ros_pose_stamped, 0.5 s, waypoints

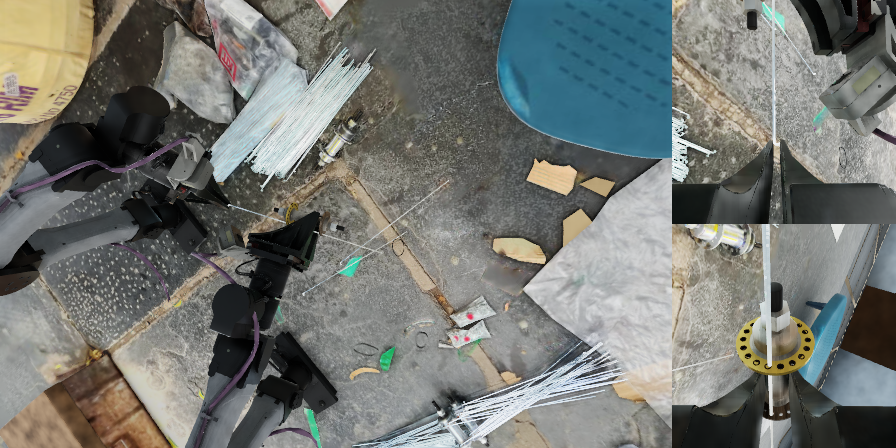R 362 -13 170, 68 52 -51, 41 30 86, 16. L 257 115 189, 11 -84 -53, -65 -47 60, 5. Camera 654 -82 758, -41 6 -91, 69 -64 -35
right_pose: {position: {x: 0.3621, y: -0.0130, z: 0.1703}, orientation: {x: 0.390, y: 0.776, z: 0.446, w: 0.217}}
right_gripper: {position: 0.0165}
left_pose: {position: {x: 0.2574, y: 0.1147, z: 0.1888}, orientation: {x: 0.830, y: -0.280, z: 0.214, w: 0.433}}
left_gripper: {position: 0.0051}

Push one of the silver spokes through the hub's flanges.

right_pose: {position: {x: 0.3224, y: 0.0418, z: 0.1727}, orientation: {x: 0.407, y: 0.767, z: 0.445, w: 0.221}}
right_gripper: {position: 0.0000}
left_pose: {position: {x: 0.2580, y: 0.1142, z: 0.1885}, orientation: {x: 0.829, y: -0.279, z: 0.218, w: 0.434}}
left_gripper: {position: 0.0000}
